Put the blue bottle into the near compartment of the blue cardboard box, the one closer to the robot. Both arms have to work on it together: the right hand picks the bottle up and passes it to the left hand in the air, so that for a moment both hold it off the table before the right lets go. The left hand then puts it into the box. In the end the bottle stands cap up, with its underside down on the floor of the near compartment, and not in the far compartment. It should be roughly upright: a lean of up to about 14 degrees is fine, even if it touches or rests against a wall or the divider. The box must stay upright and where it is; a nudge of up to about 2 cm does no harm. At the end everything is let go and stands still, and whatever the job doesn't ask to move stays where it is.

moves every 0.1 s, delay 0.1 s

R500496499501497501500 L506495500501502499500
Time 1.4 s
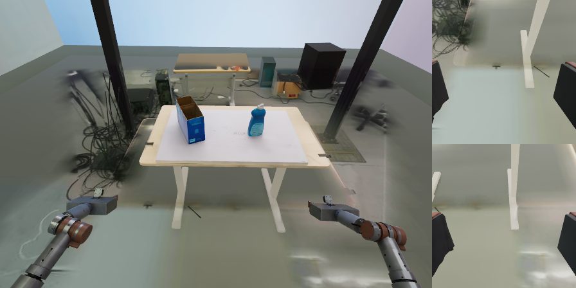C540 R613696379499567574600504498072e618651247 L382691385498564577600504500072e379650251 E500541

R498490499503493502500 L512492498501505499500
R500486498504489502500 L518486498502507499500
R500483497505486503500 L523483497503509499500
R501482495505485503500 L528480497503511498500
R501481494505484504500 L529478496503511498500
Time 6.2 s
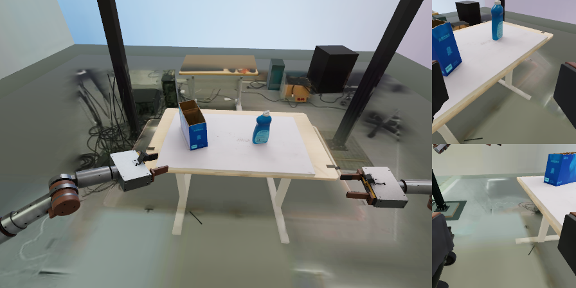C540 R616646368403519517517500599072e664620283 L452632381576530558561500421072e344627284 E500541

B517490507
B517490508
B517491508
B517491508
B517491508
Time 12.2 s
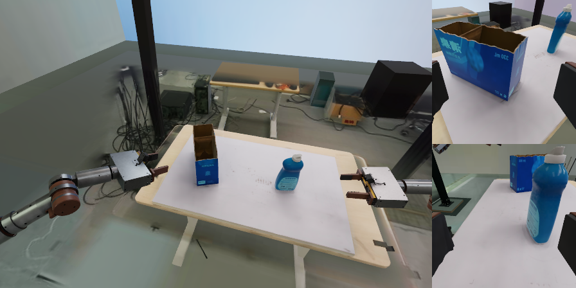C540 R619645368403519516517500599072e667619284 L455631381575530558561500421072e347626283 E500541

B517490508
B517490507
B517491507
B517491508
B516491508
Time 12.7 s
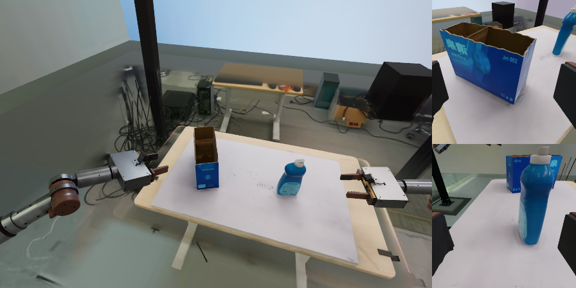C541 R620654365403519517517500598072e667628280 L456639379576530558561500421072e347635282 E500541

B516491508
B516490508
B512493505
B508495503
B504497502
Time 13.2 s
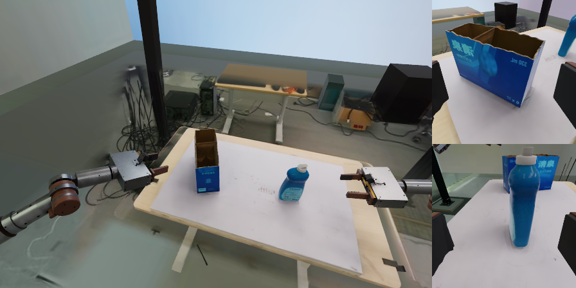C540 R617645369403519517517500599072e665619284 L453631382576530558561500421072e344626285 E500541

hold
hold
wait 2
R496505504500501501500e495502503
R484520514500503503500e481508513
R468533523501503505500e465512524
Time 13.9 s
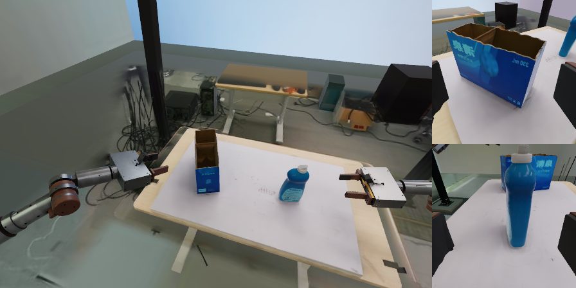C540 R616648370403519518519500598072e662620286 L453631382576530558561500421072e344626285 E500541

R454538524501502505500e456511530
R451533520500501504500e459507528
R463518512e471502520
R483506504e488501508
R496500501
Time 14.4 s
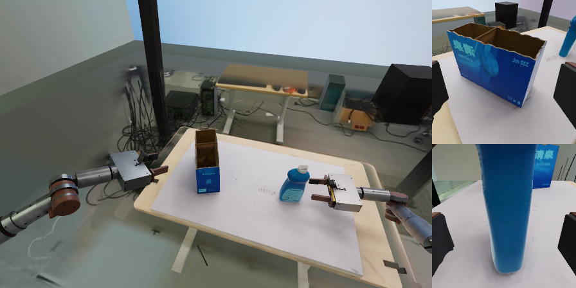C540 R595663379403512521521500598072e645624297 L453631382576530558561500421072e344626285 E500541

hold
hold
hold
R495500501
R489500502
R486500501
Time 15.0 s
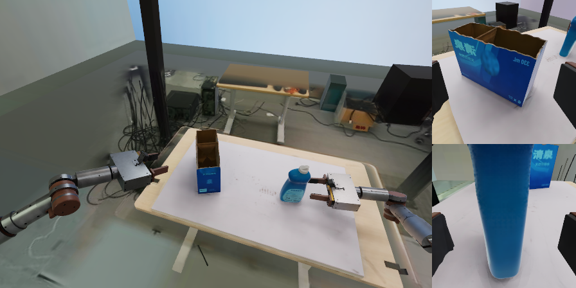C540 R595663380403512521522500598072e644624297 L453631382576530558561500421072e344626285 E500541

R486500501
R487501501
R488501502
R492500501
R493500501
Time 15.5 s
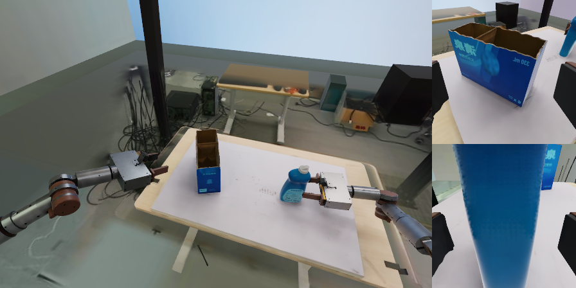C540 R588664381403512521522500598072e642626296 L453631382576530558561500421072e344626285 E500541

R492500501
R491500501
R495500500
R496500500
R494501501
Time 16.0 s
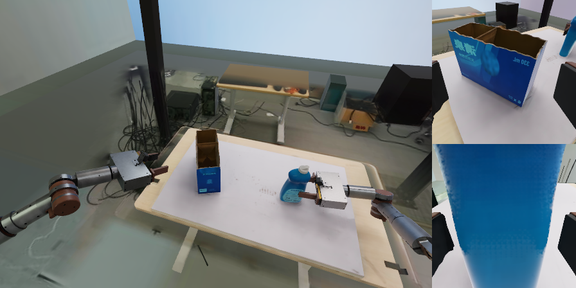C540 R584664382403512522522500598072e640627296 L453631382576530558561500421072e344626285 E500541

R493500501
R494500501
R496500500
R498500500500500501460
R500500500500500501460
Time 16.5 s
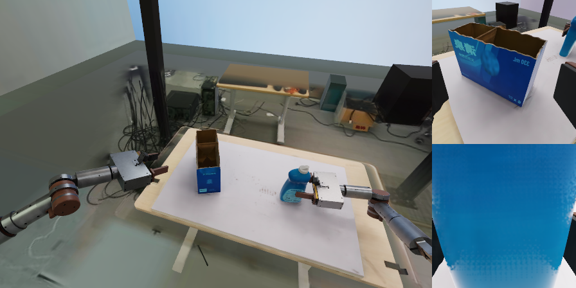C540 R582664382403512521522500598062e639628296 L453631382576530558561500421072e344626285 E500541

R500500500500500500460
R500500500500500500460
R500500500500500500460
R500500500500500500460
R500490500
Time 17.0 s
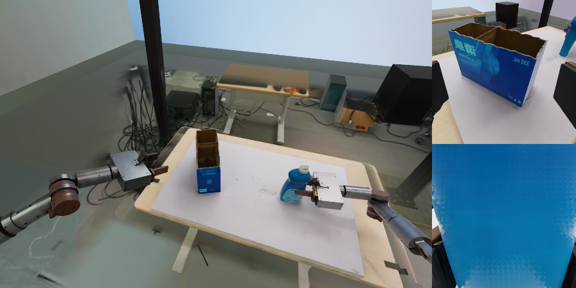C540 R582664382403512521521500598043e639628296 L453631382576530558561500421072e344626285 E500541

R500482500
R500490499
R501497500
hold
hold
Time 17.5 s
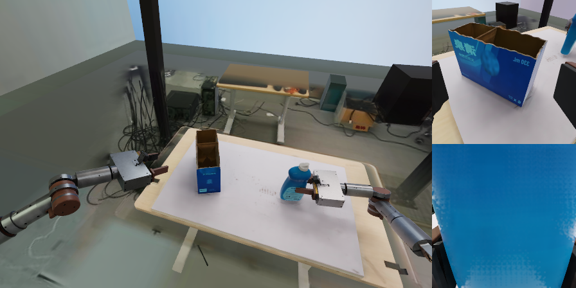C540 R581661382403512521521501598043e641629293 L453631382576530558561500421072e345626285 E500541

R493495502500503500490 L506495501
R487491504500506500490 L511491503
R479487503500510500490 L517484504501501499500
R472481505500514500490 L522479505
R465477504500515500490 L527475507
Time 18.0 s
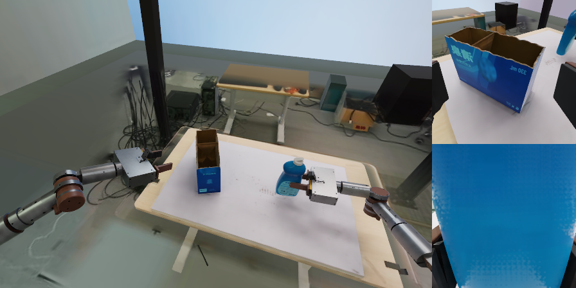C540 R574656385407513534534500594043e641633285 L458627383576530558561500420072e350627288 E500541

R463477506500517500490 L530471507501501499500
R462476506500518501490 L531469507
R462476506500518501490 L530471507501501498500
R462475507500518500490 L530471507
R461474507500517500490 L530472507
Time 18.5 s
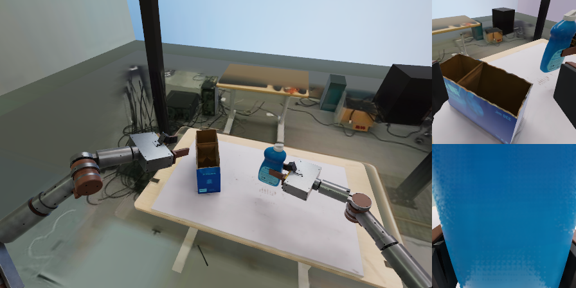C540 R555643390424514563564501577043e633642271 L474612387577528557559500420072e364627300 E500541

R463476508501516500490 L531470507502501499500
R477483503502509500490 L518482504e511492514
R477482505501511500490 L517483504e512491514
R468477509500517500490 L525477506500500499500
R461470508500518502490 L530471506
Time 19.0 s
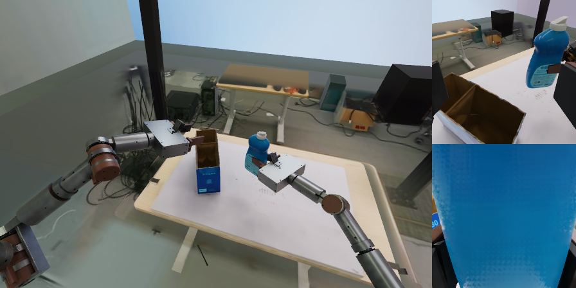C540 R539633394444514582583499556043e610645267 L486601390578527557559500419072e376623309 E500541

R460471508500518502490 L531470506501501499500
R459471508500519502490 L530470507502501499500
R463475507499516502490 L526474506
R468478506499513502490e480485513 L524478505501501499500
R477480506501511499490 L518483503
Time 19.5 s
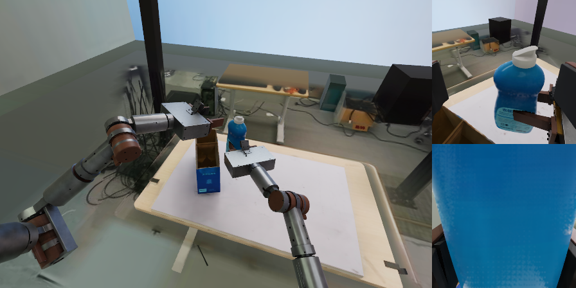C540 R519621398474515595596502526043e560635257 L501587393579524556558500419072e391617318 E500541

R482482505502509499490 L513487503
R491488503502504498490e502498513 L507493502
R497495500e504501506 L502498500
R500498500
hold
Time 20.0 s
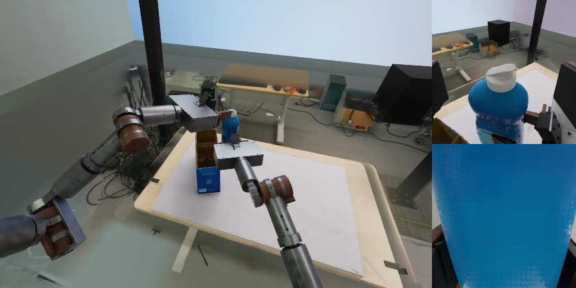C540 R514616400484514598599500516043e559633264 L506582394579523556557501418072e396613321 E500541

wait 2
L504502503
L507504505
L507503505
L506503505
L506503504
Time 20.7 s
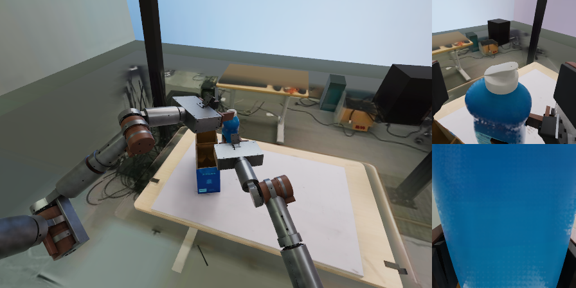C540 R514616400484514598599500516043e559633264 L509584396579524556558500418072e398613321 E500541

L506503504
L505502503500500499500
L505502503
L505502503
L504502503
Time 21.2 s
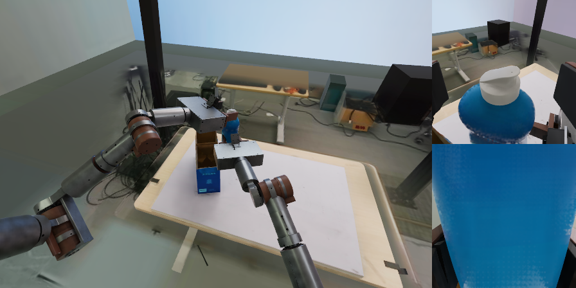C540 R514616400484514598599500516043e559633264 L512586398580523556558500418072e400613321 E500541

L503502503
L503501502
L503501502
L502501502
L502500501
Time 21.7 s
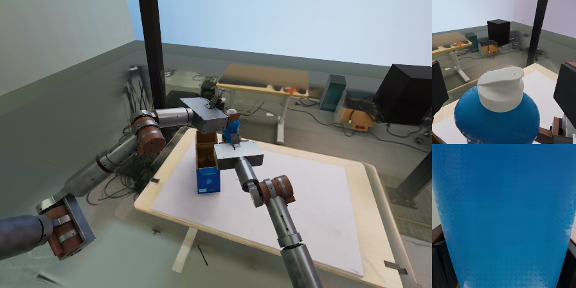C540 R514616400484514598599500516043e559633264 L513587399580523556558500418072e402613321 E500541

L502500501
L502501502
L502501502
L502500501
L502500501
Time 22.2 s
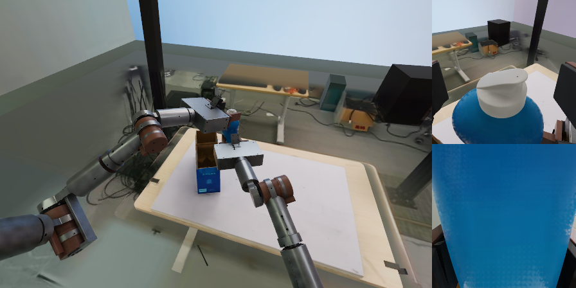C540 R514616400484514598599500516043e559633264 L514587400579523556558500418072e403612321 E500541

L502501501
L502501501
L502501502
L502501502
L502500501
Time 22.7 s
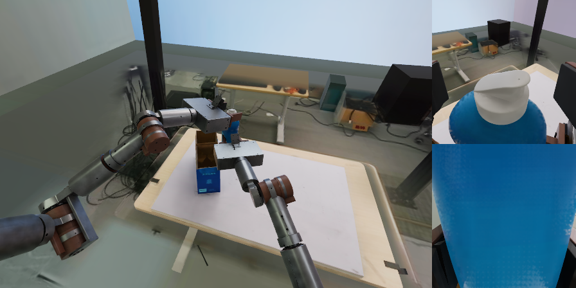C540 R514616400484514598599500516042e559633264 L515588401579523556558500418072e403612321 E500541

hold
L500500500499500500460
L500500500499500500460
L500499501500500500460
L500500500500500500464
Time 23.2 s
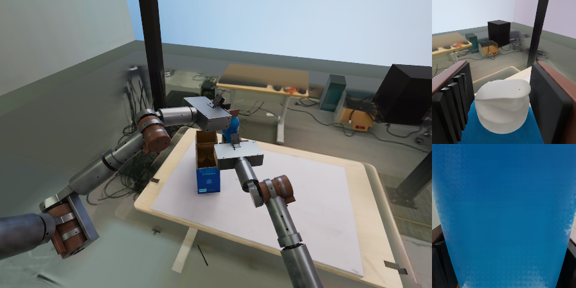C540 R514616400484514598599500516042e559633264 L516587401580523556558500418035e404612322 E500541

L500500500500500500467
L500500500500500500467
L500500500500500500467
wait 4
R500499500500500500531
R500500500500500500531
